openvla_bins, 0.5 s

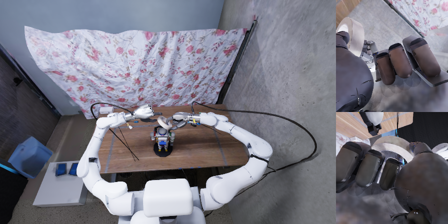R 8 107 1011, -64 71 30, 60 70 -39, 16, tips -42 -142 234, -43 -169 238, -20 -140 138, -1 -142 133, 16 -149 128. L -71 33 1016, 48 4 88, 63 -71 -31, 42, tips -88 137 214, -89 194 219, -43 152 124, -25 150 119, -8 162 111. Camera 1284, 1 -65 -76

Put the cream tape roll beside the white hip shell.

128 128 128 128 128 128 0 128 128 128 128 128 128 128 128 128 128 128 128 128 128 128 136 131 144 126 128 125 110 128 128 128 128 128 128 128 128 128 128 128 128 128 128 128
